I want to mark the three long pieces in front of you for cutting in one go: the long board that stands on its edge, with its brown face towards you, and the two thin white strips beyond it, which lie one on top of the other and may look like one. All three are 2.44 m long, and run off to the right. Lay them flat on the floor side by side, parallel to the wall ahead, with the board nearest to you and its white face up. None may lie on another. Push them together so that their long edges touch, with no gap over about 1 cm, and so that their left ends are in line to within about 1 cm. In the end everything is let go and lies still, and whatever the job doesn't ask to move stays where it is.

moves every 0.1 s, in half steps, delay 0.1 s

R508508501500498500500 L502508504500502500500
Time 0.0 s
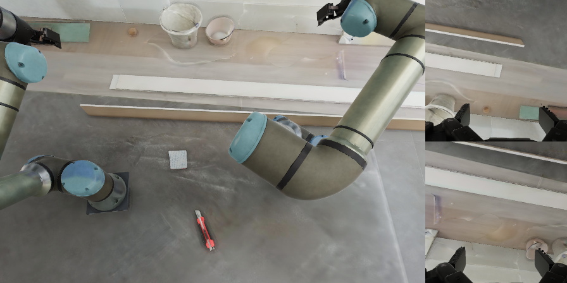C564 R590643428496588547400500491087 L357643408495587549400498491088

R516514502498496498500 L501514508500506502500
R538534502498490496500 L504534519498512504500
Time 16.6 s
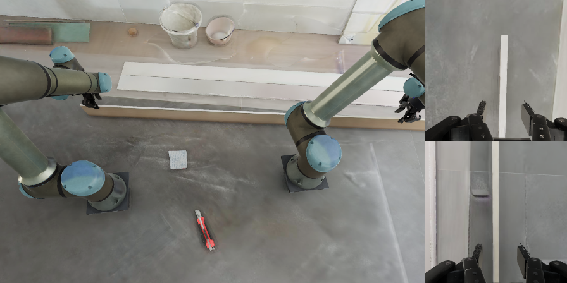C564 R706749397501600500492500400048 L349749424500600500507500600049

R499550510500500502481 L500550498500500500481
R500548504500500500489 L500548498500500500490
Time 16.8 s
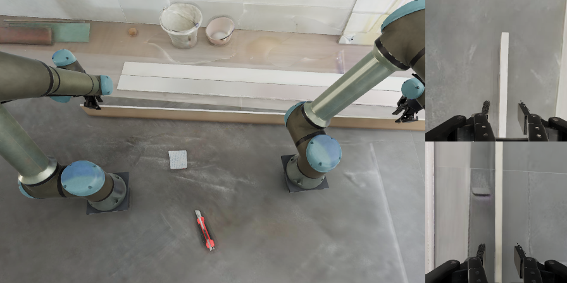C564 R706753398500600500493500400039 L349754424500600500507500600039

R498540500500500500486 L500538498500500500487
R498530500500500500495 L500530500
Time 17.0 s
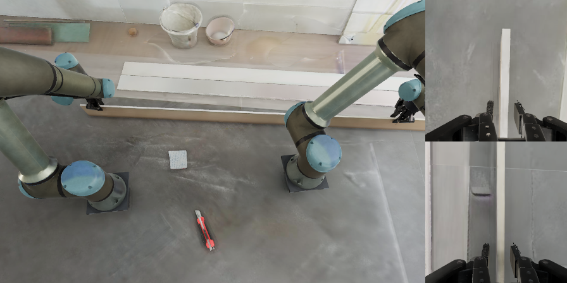C564 R706757398500600500493500400029 L349758424500600500507500600029

R498516500500500500471 L500514498500500500471
R498508500500500502475 L500508498500500500475
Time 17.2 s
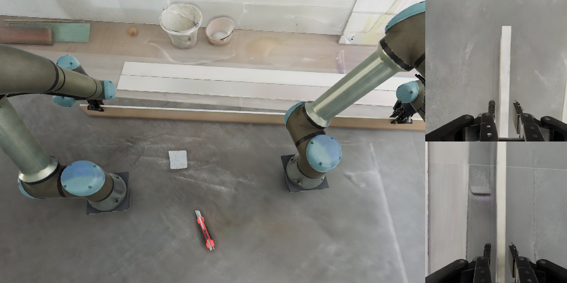C564 R706759398501600500493500400025 L349760424500600500507500600025

R500502500500500502475 L500502498500500500476
R500502502500500502489 L500500500500500500490
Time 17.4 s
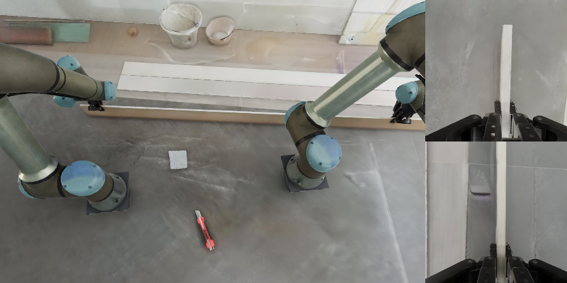C564 R706760398500600500493500400011 L349760424500600500507500600011

R500502502500500500488 L500500500500500500490
R500502502500500500488 L500500500500500500489
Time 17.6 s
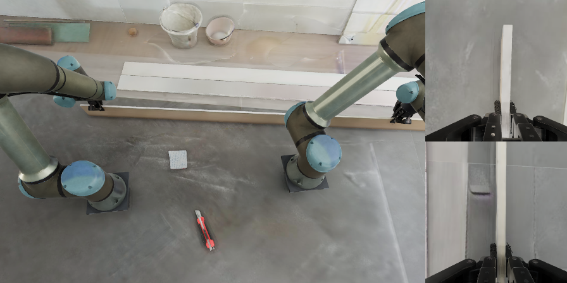C564 R706760398500600500493500400011 L349760424500600500507500600011

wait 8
R500500500 L500498500
R500498500 L500496500
R500492500 L500490500
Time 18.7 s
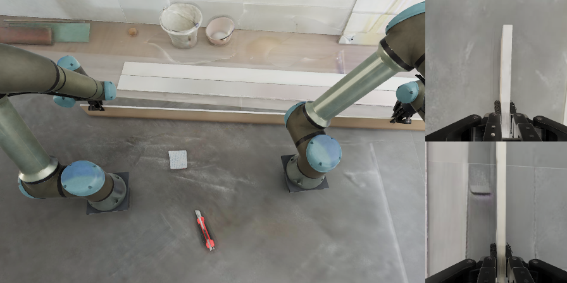C564 R706759399500600500493500400011 L349760424500600500507500600011

R500486500 L500484502
R506480505 L505480509
